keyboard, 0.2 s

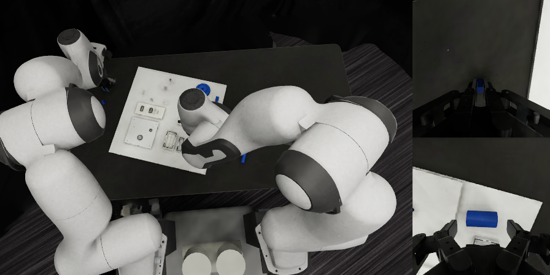R -43 1026 320, 0 100 -1, 3 -1 -100, 78. L -415 1064 548, 1 100 0, 97 0 -22, 9. Camera 1091, -1 95 30, 100 1 0

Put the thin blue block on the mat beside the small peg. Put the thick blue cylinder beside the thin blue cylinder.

R> a1 f10 e2 x1 L> d1 s1 k1 z17
